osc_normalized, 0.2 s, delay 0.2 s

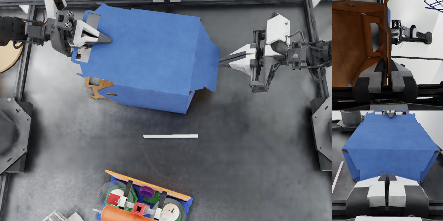R 162 -133 116, 13 91 -40, 99 -14 0, 0. L 216 158 133, -7 -99 -14, -1 -14 99, 2. Camera -173 -7 781, 30 2 -95, 0 -100 -2

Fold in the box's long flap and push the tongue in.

[-0.026, 0.007, -0.003, 0.000, 0.000, 0.000, 1.00, -0.023, 0.005, -0.003, 0.000, 0.000, 0.000, 1.00]
